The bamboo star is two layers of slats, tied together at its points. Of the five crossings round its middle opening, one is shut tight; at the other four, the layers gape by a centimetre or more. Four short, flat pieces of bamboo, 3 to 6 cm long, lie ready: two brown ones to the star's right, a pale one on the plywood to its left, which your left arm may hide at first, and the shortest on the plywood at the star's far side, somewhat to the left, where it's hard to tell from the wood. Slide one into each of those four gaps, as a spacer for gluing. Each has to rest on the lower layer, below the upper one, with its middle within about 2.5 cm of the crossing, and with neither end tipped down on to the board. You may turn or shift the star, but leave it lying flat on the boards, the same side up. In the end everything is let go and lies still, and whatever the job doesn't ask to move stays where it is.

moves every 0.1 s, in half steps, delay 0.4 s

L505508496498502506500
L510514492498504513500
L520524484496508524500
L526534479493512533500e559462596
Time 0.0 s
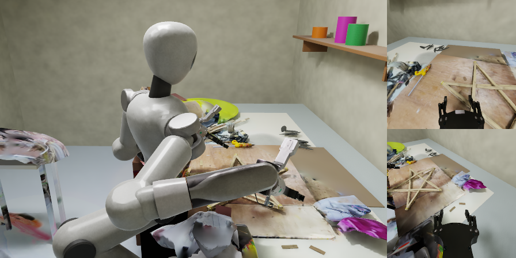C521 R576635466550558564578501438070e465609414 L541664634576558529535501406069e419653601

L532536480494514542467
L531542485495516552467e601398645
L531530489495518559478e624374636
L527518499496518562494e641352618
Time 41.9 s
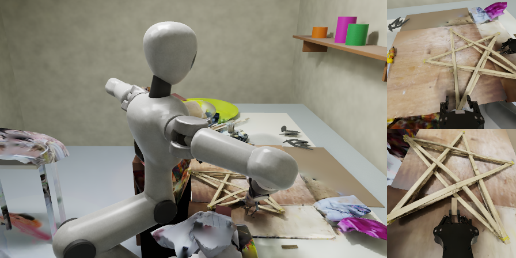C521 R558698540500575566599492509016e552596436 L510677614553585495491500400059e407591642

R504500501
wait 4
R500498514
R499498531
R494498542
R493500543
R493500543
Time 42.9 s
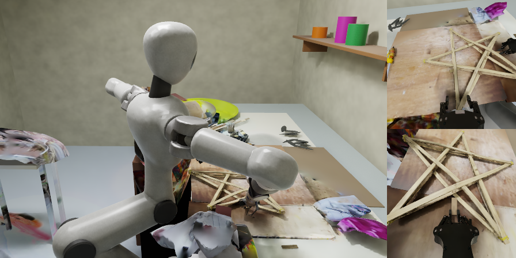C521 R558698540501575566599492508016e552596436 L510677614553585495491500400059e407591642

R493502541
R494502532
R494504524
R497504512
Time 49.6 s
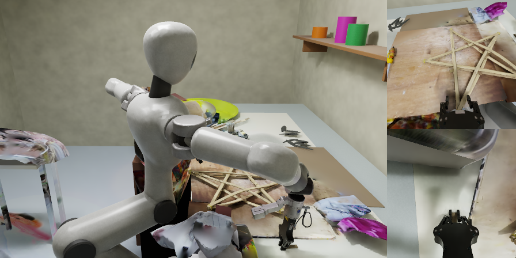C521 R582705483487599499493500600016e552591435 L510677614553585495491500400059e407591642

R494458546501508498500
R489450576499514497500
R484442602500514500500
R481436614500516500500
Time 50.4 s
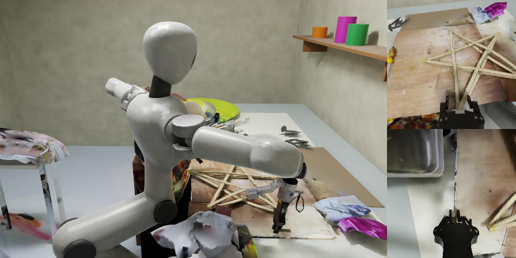C521 R577694498485599499506502600016e555588440 L510677614553585495491500400059e407591642

R476472628498520499500e527460616
R482482627496518495500
R475492630497518498500
R471498632499520502500
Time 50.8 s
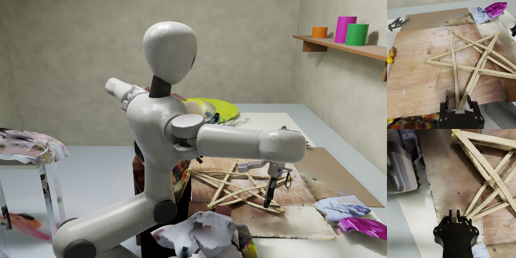C521 R572683523484599501523503597016e561585454 L510677614553585495491500400059e407591642

R468502630499520502500e492496626
R468502630497520501500e481494628
R480508616498516496500
R476520603498516499500
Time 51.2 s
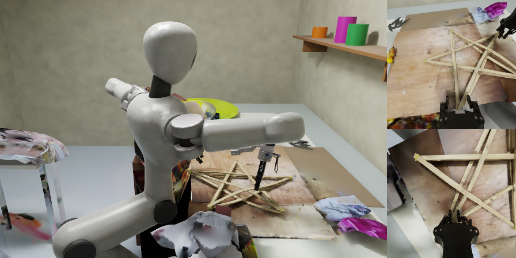C521 R568679549485599501539505592016e565581477 L510677614553585495491500400059e407591642

R477540576499512502500
R480552556499508502500e473534564
R488562533e477534547
R494564520
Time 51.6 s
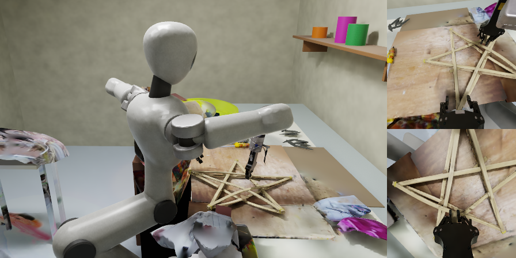C521 R563680574485599502553506585016e561583500 L510677614553585495491500400059e407591642

R496552507
R496540502
R499520502
R497508501
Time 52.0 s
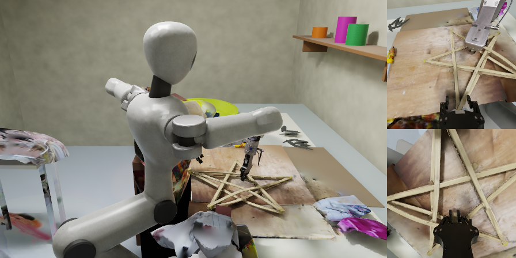C521 R560689584485599502558507582016e557589512 L510677614553585495491500400059e407591642

hold
hold
R512500496
R524500489
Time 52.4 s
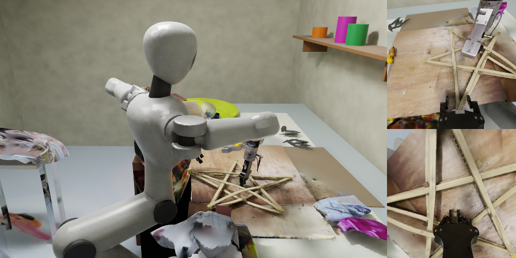C521 R560697584485599502558508581016e555595515 L510677614553585495491500400059e407591642

R533502479
R537502476
R534502477
R531502477
R524504482
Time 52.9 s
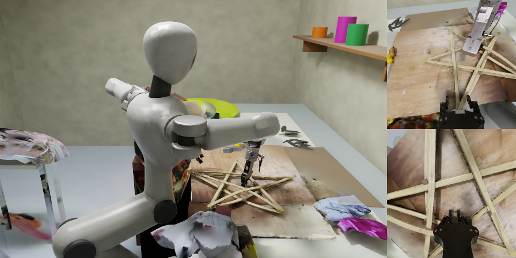C521 R562697583485599502557507582016e556595514 L510677614553585495491500400059e407591642

R520504487
R510502492
R505500496
hold
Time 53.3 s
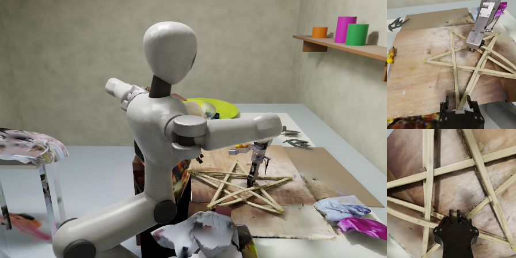C521 R568698579485599502557507582016e557595511 L510677614553585495491500400059e407591642

hold
R502502494
R503504492
R503502495
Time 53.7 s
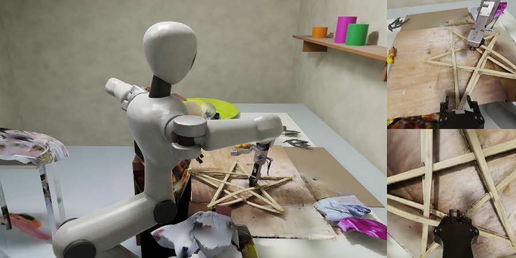C521 R570698578485599502557507582016e558595511 L510677614553585495491500400059e407591642

hold
hold
hold
R503500499502502501514
R502500501500502500506
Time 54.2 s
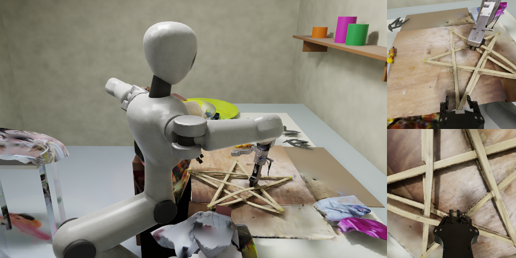C521 R570698577485599502557508582016e558595510 L510677614553585495491500400059e407591642

R500500500
hold
hold
hold
hold
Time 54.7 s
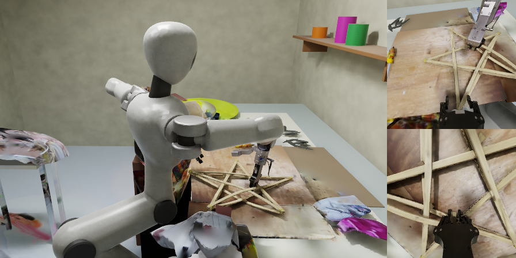C521 R571698577485599502558507581023e558595510 L510677614553585495491500400059e407591642

R488496507
R480494513
R482466517502498501504
R487442516
R499416502504500498522
R505400489504502498520
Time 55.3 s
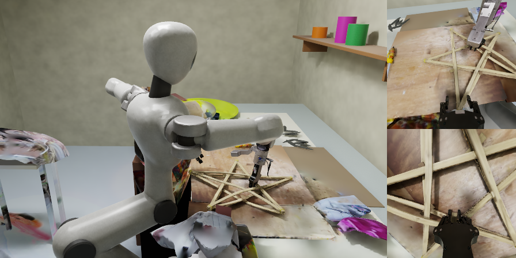C521 R569699577485599501558508581022e558594510 L510677614553585495491500400059e407591642

R527420448505504496512
R543450411506504494500e522432407
R554470392505506496500e517442397
R553470393506506494500
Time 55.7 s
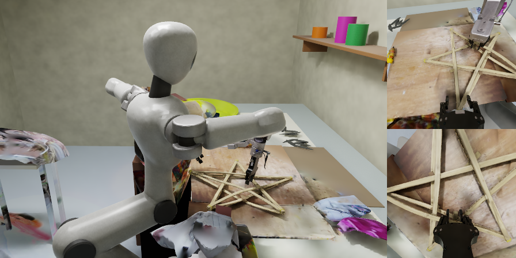C521 R566687578484599502558508581037e559587506 L510677614553585495491500400059e407591642

R545476410505506496500
R536480426504506498500
R527484448504504498500
R518488464
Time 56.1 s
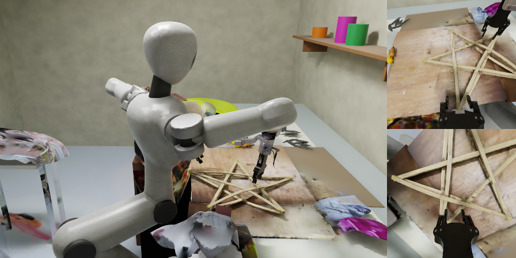C521 R573678560486599505560504580044e563576490 L510677614553585495491500400059e407591642

R511492483
R505496496e502508487
R503496502e501508491
R499500502
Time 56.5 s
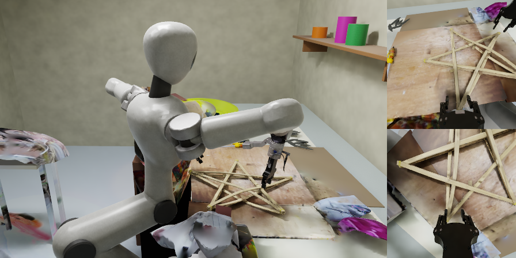C521 R579675546488599508562501578044e564572476 L510677614553585495491500400059e407591642

hold
hold
hold
hold
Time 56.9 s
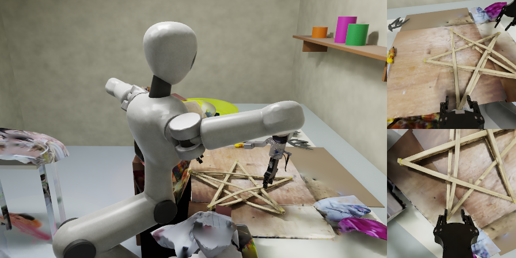C521 R580674545488599508562501578044e564573473 L510677614553585495491500400059e407591642

hold
hold
hold
hold
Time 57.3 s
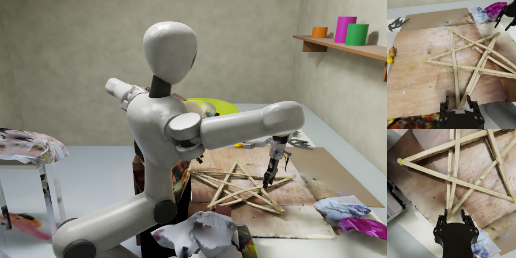C521 R580674545488599508562501578044e564573473 L510677614553585495491500400059e407591642

hold
hold
hold
hold
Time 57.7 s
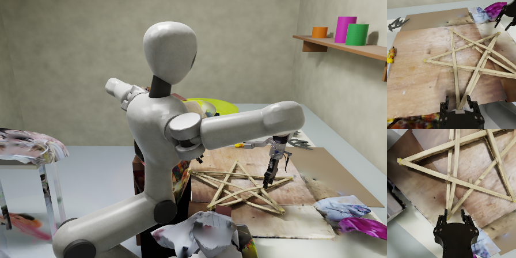C521 R580674545488599508562501578044e564573473 L510677614553585495491500400059e407591642

hold
hold
hold
hold
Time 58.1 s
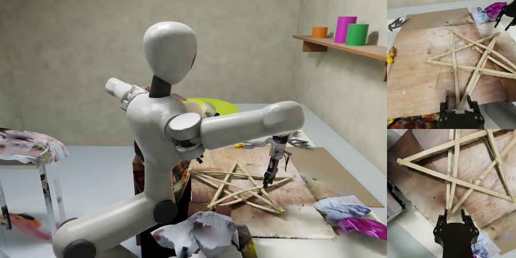C521 R580674545489599508562501578044e564573473 L510677614553585495491500400059e407591642

done
